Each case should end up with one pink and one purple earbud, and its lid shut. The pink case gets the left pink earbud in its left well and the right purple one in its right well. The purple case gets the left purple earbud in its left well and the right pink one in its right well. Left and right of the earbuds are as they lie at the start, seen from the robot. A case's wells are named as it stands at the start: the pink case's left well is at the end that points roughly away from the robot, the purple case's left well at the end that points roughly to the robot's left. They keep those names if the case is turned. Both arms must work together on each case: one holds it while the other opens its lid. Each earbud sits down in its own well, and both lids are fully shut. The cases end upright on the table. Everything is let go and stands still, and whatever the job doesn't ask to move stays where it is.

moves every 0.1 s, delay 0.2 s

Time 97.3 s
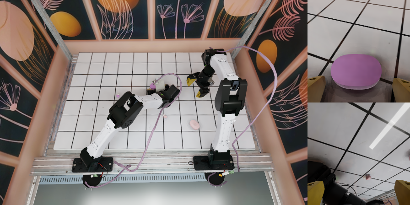C561 R550711387464592484545502411078 L499735406470549582595503532075

R485510515498506499500 L502498501
R486511510498505499500 L501498501
R485512510499504499500
R486513510499504499500
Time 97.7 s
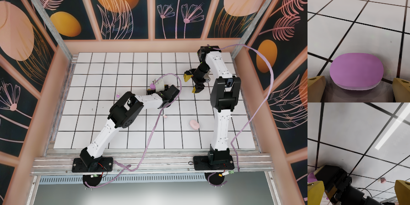C561 R547714393464592485541501409078 L499735406470549582595503533075

R487511511500504500500
R488510512501503500500
R489509512502503500500
R488509512503502500500
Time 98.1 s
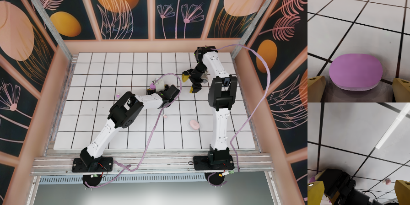C561 R545717395465592483538498408078 L499735406470549582595503533075

R488509512503502500500
R489508513503502500500
R490507513504502500500
R491506511504502500500
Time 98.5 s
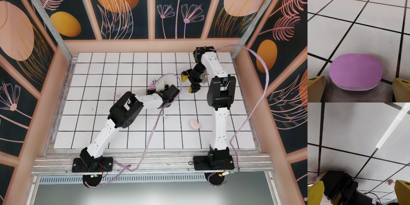C561 R544718396465592483537497407078 L499735406470549582595503533075

R492505510504501500500
R492505510504501500500
R492505510504501500500
R493505509504501500500
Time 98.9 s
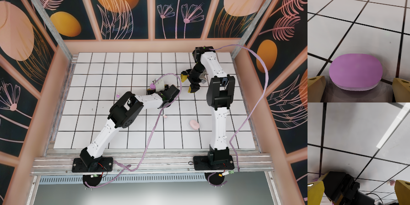C561 R543718396465592483536497407078 L499735406470549582595503533075

R496504507
R499504504
R501503501
R501503499
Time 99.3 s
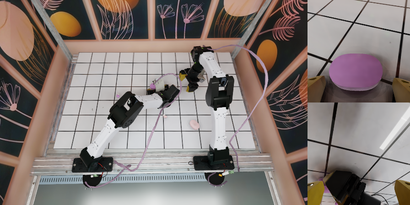C561 R541719399464593487536501407078 L499735406470549582595503533075

R502503497
R502502497
R501501497
R501500499
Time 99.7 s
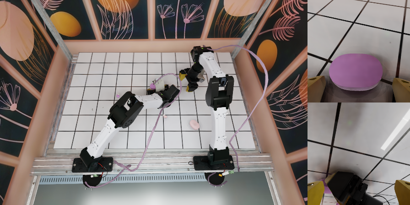C561 R541720399464593487536501407078 L499735406470549582595503533075

hold
L498502500
L496503501
L496506501
L496508501
L497508500
L497509498
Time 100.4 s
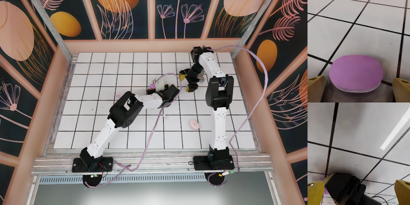C561 R541720399464593487536500407078 L499734407470548582594502533075

L497509498499499501494
L497508498499499501494
L497508498499499501487
L498505498500500501487
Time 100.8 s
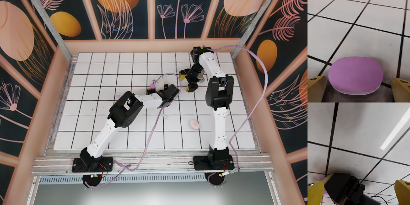C561 R541720399464593487536500407078 L499735407470548582594502533070

L498503498500500500487
L498503498500500500487
L498503498500500500487
L498503498500500500494
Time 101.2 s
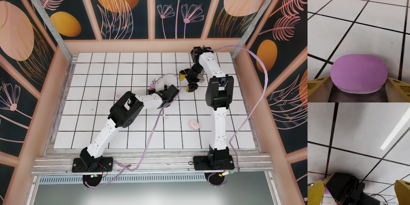C561 R541720399464593487536500407078 L499736407470548582594502533058

L498503498499500501494
L498503498499500501494
L498503498498500501504
L498494498
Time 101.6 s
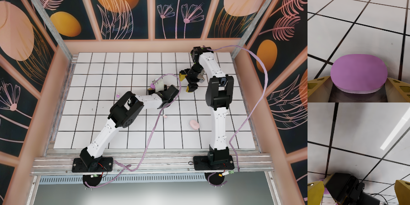C561 R541720399464593487536500407078 L499736407470547583594501533058

L498485497
L499485497498504501500
L499484497499508501500
L500484497499512500500
L504484500500515499500
L508483501500520499500
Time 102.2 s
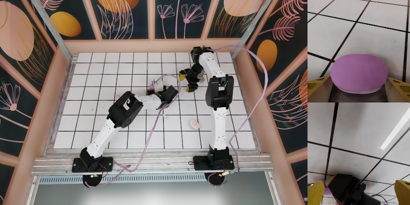C561 R541720399464593487536500407078 L497736405471548583595504531058

L510482501500525498500
L512482500500529498500
L515481500501532498500
L517481500502533498500
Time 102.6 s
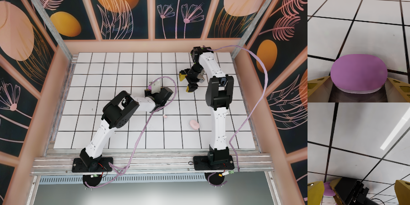C561 R541720399464593487536500407078 L495736404484549586599505516058

L519481499502534497500
L520481498502534497500
L521481496502535497500
L522481494503536497500
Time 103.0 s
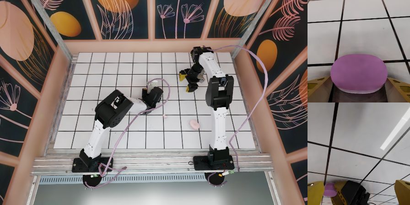C561 R541720399464593487536500407078 L494736403506551586599505490058

L523481492503537497500
R486495499499500501500 L523481491503534497500
R472490498499500502500 L523482490503531497500
R459485498498500503500 L522482489502529496500
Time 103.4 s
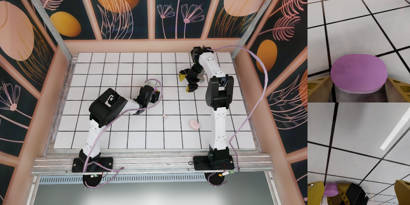C561 R541720399464593487536500407078 L494736403529552581593504465058

R461487499499500504500 L521482490502524496500
R458491498497501505500 L519482490502523496500
R458496496496503505500 L518483489502523497500
R453496499496503505500 L517483489502524497500
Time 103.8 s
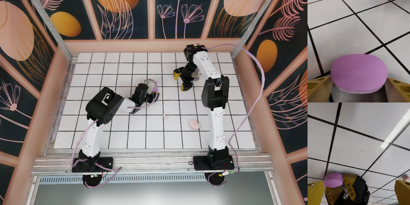C561 R530716398464592486539501408078 L495736402546552572584502445058

R459496498497503505500 L515483490502521497500
R459503497497503505500 L515483489502521497500
R463510495497503505500 L514484489502521497500
R464515498498503505500 L514484490502521497500
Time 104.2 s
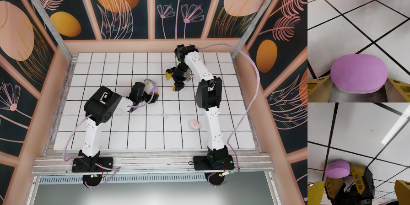C561 R520716398462591485539501408078 L496736400555552565576502435058

R464518500499503505500 L513484491502520497500
R471514504500503505500 L513484492502516497500
R480508507501503505500 L513484492501520497500
R487504509502503505500 L513485491501525497500
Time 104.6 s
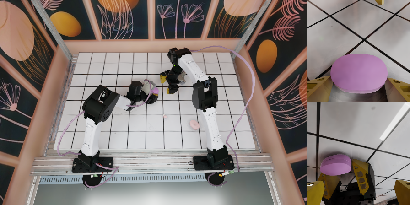C561 R511720395461590481538497407078 L496736399565551556565501424058

R490502509502502504500 L512488488501528497500
R490502508502502504500 L512491486502527497500
R491502507502502504500 L513492485502524497500
R491501507502501504500 L513495489502518496500
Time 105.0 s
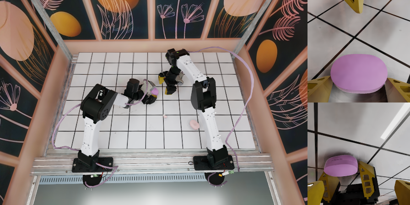C561 R510721395460590482537497407078 L496735396574552543550500414058

R493500505502500503500 L512498493501513497500
R496501502 L511500496501509497500
R497500501 L510501497500507497500
R498498500 L510502497500506498500
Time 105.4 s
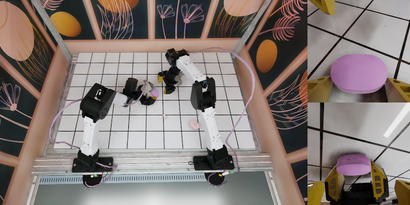C561 R508722397457589483535500407078 L497736394579550536541501409058

L509503498499505498500
L508505498499505498500
L508505498499504498500
L508504497499504499500
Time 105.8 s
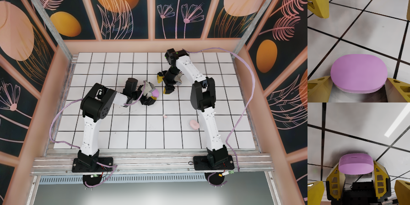C561 R508722397457589484536500407078 L498736394580549535540502408058

L507504497498504499500
L506504497498504500500
L506505497498503500500
L507504497498504500500
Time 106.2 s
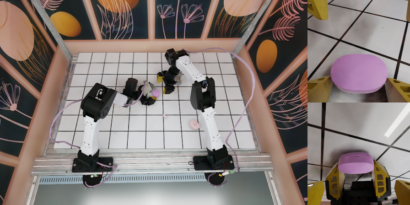C561 R508722397457589484536500407078 L498736394580548535539502408058

L505504497497503500500
L502504498497502500500
L501504497
L501504497
